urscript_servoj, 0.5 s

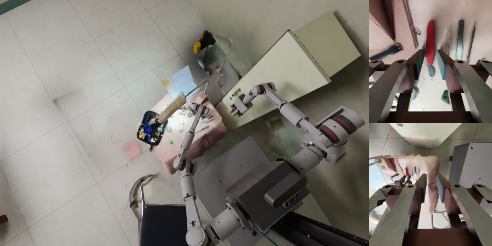R joints 60 113 80 100 37 56 70, 409 -194 283, 1 9 -100, -100 0 -1, 19. L joints -139 -110 150 -51 -42 81 33, 567 -93 20, 0 -26 -97, -100 2 0, 26. Camera 305 258 1436, 19 -14 -97, -57 -82 0
servoj([1.0385, 1.9676, 1.3916, 1.7449, 0.6393, 0.9855, 1.2239]) # right
rq_move(192) # right
servoj([-2.4331, -1.9160, 2.6236, -0.8988, -0.7268, 1.4096, 0.5803]) # left
rq_move(172) # left

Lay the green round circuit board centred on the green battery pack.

rq_move(190) # right
servoj([-2.4278, -1.8577, 2.6024, -1.0632, -0.7170, 1.5158, 0.5038]) # left
rq_move(110) # left
